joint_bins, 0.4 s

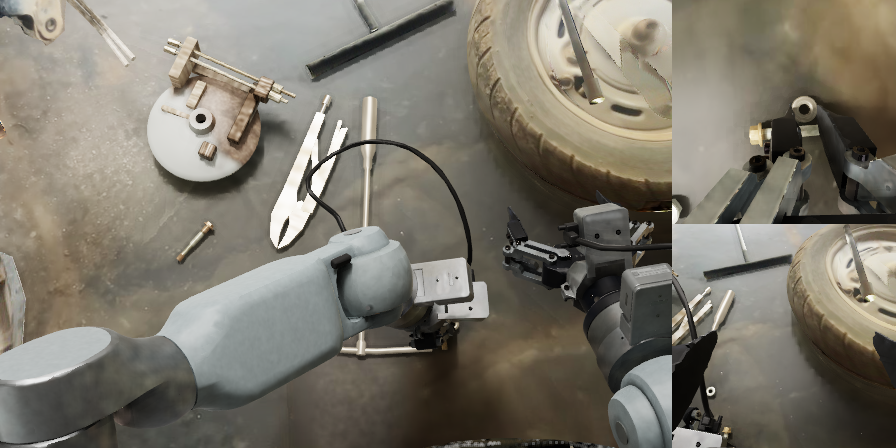R joints -87 70 23 115 19 -28 6, 423 -208 272, 80 13 -58, 14 -99 -3, 92. L joints 25 -84 55 -50 -10 25 29, 345 -124 11, 0 -39 -92, -100 0 0, 14. Camera 125 31 1234, 28 -1 -96, -4 -100 0

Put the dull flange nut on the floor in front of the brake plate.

128 128 128 128 128 128 128 255 124 149 125 92 125 144 131 0
